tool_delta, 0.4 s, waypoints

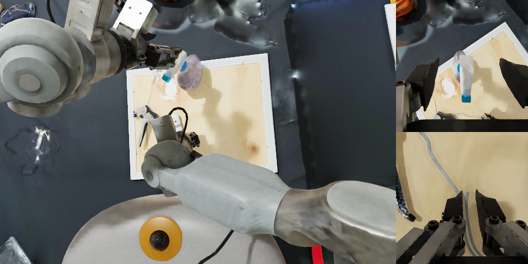R -180 822 53, -8 96 26, 96 0 29, 14. L -162 535 223, 24 88 40, 85 0 -52, 65. Camera 848, -18 98 8, 98 18 0

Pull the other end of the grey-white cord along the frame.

R489501499500498500486 L501500501500500500501
